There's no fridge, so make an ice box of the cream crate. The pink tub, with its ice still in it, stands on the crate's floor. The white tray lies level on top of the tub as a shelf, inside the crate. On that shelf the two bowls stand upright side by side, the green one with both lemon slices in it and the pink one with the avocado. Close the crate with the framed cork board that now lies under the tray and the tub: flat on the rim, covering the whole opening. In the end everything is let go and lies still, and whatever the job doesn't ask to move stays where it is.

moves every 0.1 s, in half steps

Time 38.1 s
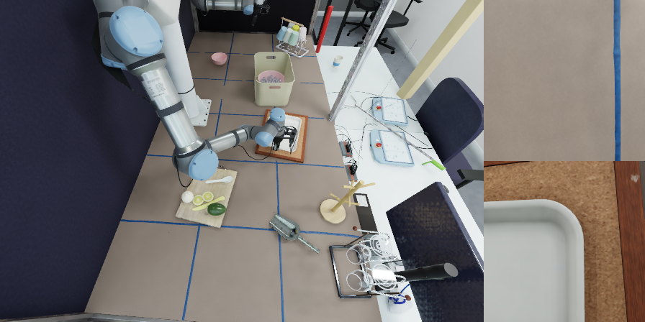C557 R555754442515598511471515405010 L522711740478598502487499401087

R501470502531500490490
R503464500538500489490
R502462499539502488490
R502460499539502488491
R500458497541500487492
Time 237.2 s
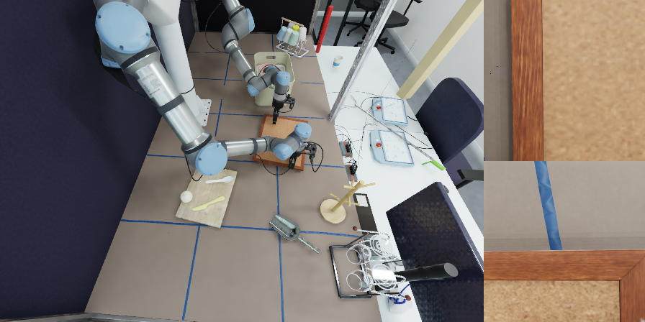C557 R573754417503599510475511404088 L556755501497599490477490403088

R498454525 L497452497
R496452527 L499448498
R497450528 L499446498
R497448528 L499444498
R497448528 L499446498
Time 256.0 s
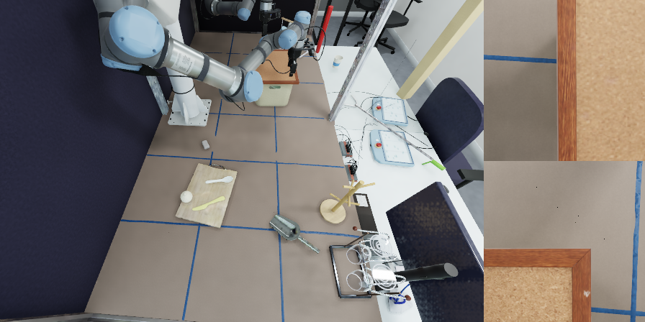C557 R575689540500599513499513401087 L538688635500599488499488401087

done
